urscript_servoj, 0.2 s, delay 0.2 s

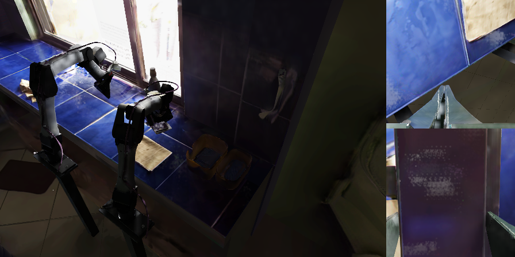R joints 19 113 92 -41 -28 -41, 420 -47 114, 25 57 -78, 92 -40 0, 74. L joints 10 106 104 -80 38 15, 347 211 213, 21 -59 -78, -21 -81 55, 0. Camera -285 -787 1006, 59 43 -68, 59 -80 0
servoj([0.3285, 1.9798, 1.6089, -0.7071, -0.4823, -0.7119]) # right
rq_move(38) # right
servoj([0.1663, 1.8509, 1.8162, -1.3970, 0.6570, 0.2698]) # left
rq_move(255) # left

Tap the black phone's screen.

servoj([0.6242, 1.8416, 1.5087, -0.5909, -0.2362, -0.2886]) # right
rq_move(159) # right
servoj([0.0926, 2.0955, 1.8466, -1.4039, 1.0396, 0.4533]) # left
